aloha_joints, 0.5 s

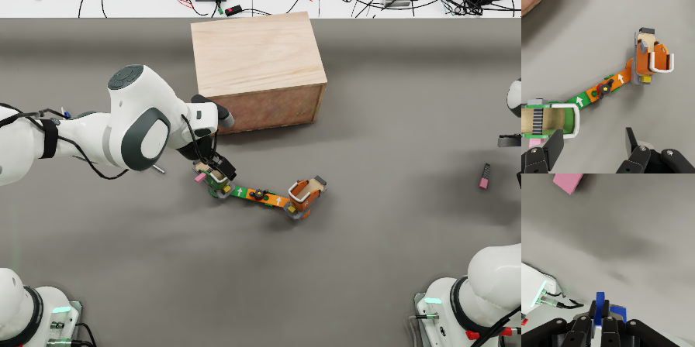R joints -20 22 -8 -125 -17 98 -35, 252 -760 88, -79 4 -62, 16 -95 -27, 9. L joints 8 2 -58 -136 -35 147 20, 315 64 186, -11 -41 -91, -65 -66 38, 70. Camera -60 -3 1028, 40 -3 -92, -3 -100 2
[0.140, 0.040, -1.017, -2.373, -0.619, 2.572, 0.351, 0.78, -0.357, 0.376, -0.144, -2.183, -0.297, 1.708, -0.609, 0.11]

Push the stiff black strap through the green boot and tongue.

[0.205, -0.071, -0.927, -2.450, -0.840, 2.412, 0.637, 0.40, -0.334, 0.251, -0.099, -2.278, -0.224, 1.693, -0.692, 0.00]
